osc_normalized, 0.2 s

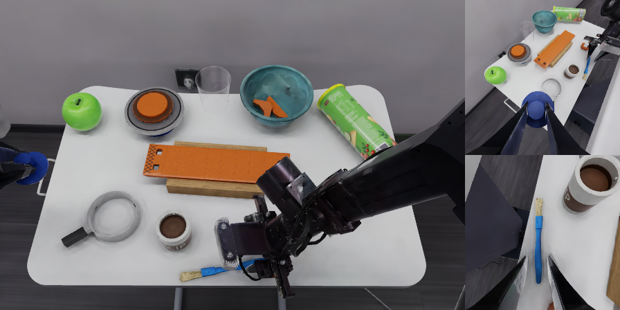R 176 -44 30, -12 52 -85, 98 21 0, 32. L 267 289 209, 39 -58 -71, -82 -57 2, 26. Camera -33 -27 708, 53 1 -85, 0 -100 -1

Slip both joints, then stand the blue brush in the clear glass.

[-0.006, 0.012, -0.016, 0.003, -0.002, -0.004, 0.28, 0.000, 0.000, 0.000, 0.000, 0.000, 0.000, 1.00]
